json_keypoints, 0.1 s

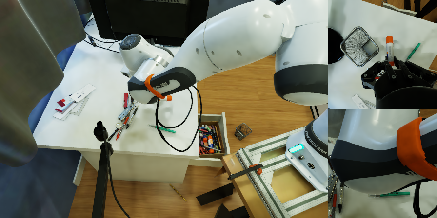R 413 472 91, 7 -21 -98, -99 8 -9, 26. Camera -115 606 800, 54 -18 -83, -32 -95 0
{"arm": {"points": [404.4, 497.6, 207.7, 435.8, 470.5, 92.8, 390.4, 474.2, 88.7]}}

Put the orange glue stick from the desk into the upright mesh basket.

{"arm": {"points": [402.8, 461.0, 279.4, 423.2, 457.5, 160.8, 403.7, 461.8, 159.0]}}
